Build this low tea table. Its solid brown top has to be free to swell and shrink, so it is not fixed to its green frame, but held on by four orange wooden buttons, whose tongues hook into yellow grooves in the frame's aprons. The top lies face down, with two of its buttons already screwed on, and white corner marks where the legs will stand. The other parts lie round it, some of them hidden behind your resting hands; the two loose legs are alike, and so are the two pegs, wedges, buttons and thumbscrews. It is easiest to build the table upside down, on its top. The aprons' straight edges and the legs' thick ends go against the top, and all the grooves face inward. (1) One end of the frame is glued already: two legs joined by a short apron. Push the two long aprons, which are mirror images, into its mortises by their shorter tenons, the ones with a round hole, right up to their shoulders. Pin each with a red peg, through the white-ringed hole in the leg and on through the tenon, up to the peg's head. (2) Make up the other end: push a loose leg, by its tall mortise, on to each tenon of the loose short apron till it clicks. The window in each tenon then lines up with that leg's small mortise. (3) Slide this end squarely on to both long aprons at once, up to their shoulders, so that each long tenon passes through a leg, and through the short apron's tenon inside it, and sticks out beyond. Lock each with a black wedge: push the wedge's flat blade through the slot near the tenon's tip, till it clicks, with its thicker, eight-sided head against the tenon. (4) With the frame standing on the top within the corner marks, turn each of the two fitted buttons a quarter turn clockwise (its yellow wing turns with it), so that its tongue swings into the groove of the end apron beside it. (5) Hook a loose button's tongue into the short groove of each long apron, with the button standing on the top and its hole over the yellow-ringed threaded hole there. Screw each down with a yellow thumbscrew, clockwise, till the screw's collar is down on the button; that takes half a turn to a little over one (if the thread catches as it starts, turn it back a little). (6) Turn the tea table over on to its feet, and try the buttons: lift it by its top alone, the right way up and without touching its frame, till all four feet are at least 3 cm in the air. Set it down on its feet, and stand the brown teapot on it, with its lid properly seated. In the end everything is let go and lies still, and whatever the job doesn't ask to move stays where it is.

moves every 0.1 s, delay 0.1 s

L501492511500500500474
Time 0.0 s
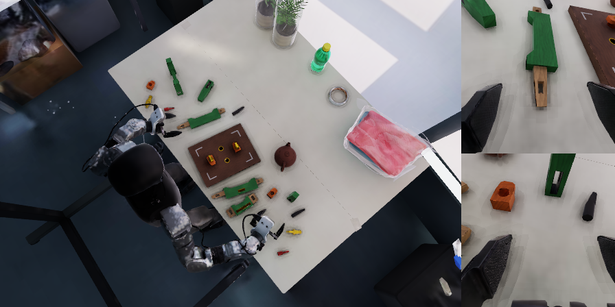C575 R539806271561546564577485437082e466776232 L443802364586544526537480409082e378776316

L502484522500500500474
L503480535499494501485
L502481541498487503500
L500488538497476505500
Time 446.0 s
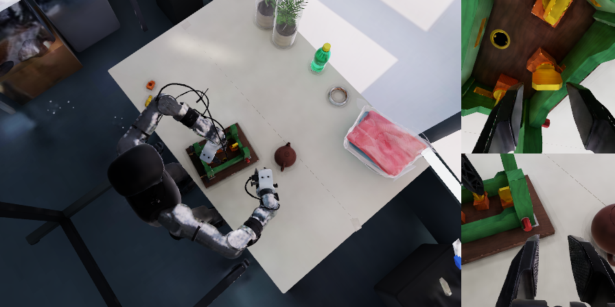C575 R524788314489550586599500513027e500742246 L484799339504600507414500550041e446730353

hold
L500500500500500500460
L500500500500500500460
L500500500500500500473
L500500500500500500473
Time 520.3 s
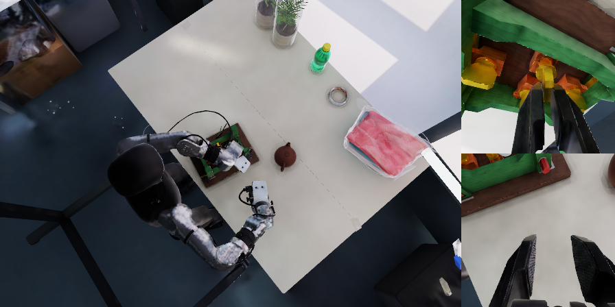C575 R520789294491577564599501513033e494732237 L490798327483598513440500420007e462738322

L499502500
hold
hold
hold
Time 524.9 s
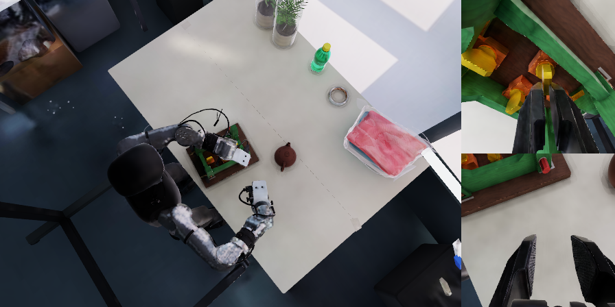C575 R520789294491577564599501513033e494732237 L491797326493600504464501407006e461736329

L499502500
hold
L500500500
hold
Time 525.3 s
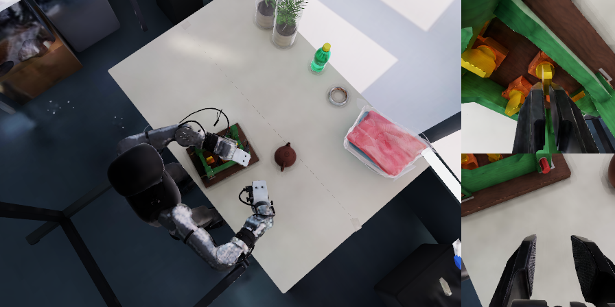C575 R520789294491577564599501513033e494732237 L491797326493600504464501407006e461737329

hold
hold
hold
hold
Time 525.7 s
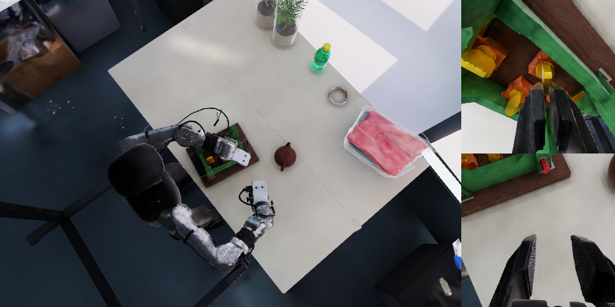C575 R520789294491577564599501513033e494732237 L491797326493600504464501407006e461737329

hold
hold
L500501500500508500495
L500501500500516500495
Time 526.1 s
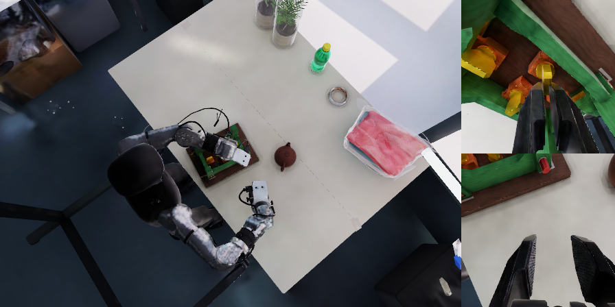C575 R520789294491577564599501513033e494732237 L491797326493600504463501407006e461736329

L500501501501522500495
L499501501500523500495
L499501501500523500495
L500501501500523500495
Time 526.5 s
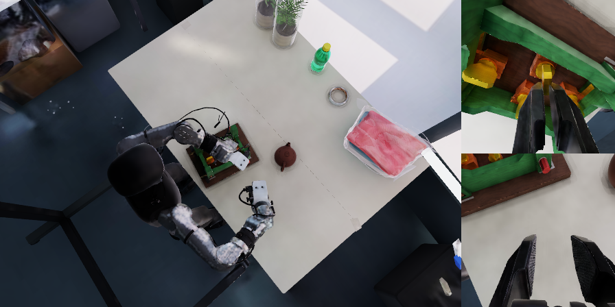C575 R520789294491577564599501513033e494732237 L491797327494600505442501419006e460734331

L500501501501523500495
L500501501501523500494
L500501501501524500494
L500502501500524500494
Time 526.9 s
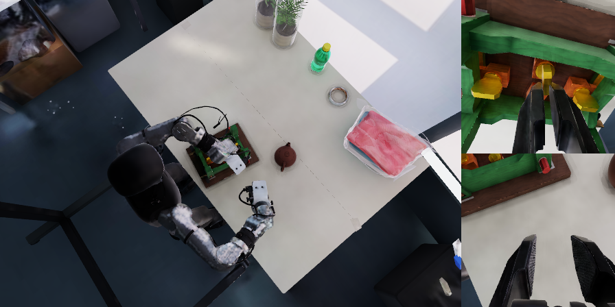C575 R520789294491577564599501513033e494732237 L491797327496600507422501438006e459731333

L500502502500533500494
L500502502500542500494
L500502501501548501494
L500502501501550501494
